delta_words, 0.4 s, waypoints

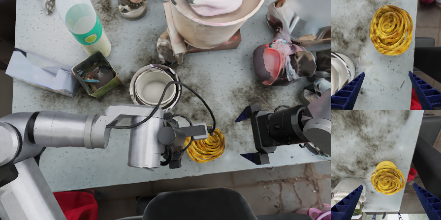R 238 740 76, -29 96 -3, 10 0 -99, 103. L 39 742 64, 32 95 4, 16 -1 -99, 92. Camera 914, 0 98 22, 100 0 0

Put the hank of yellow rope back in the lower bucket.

R right 0 close 1 L right 4 near 10 tipaway 1 cw 3 tipright 1 open 1
